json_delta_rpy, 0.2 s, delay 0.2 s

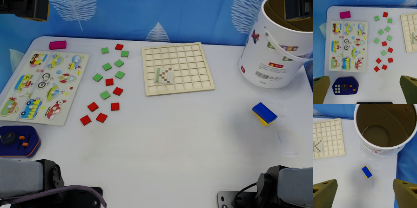R 275 -276 297, 46 1 -89, 1 -100 -1, 74. L 269 271 300, 45 0 -89, -1 -100 -1, 94. Camera -81 -12 539, 55 4 -83, 4 -100 -3

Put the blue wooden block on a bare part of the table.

{"right": {"position": {"x": -10.4, "y": 1.6, "z": -24.8}, "rotation": {"roll": -0.2, "pitch": 0.4, "yaw": 4.3}, "grip": 0.60}}
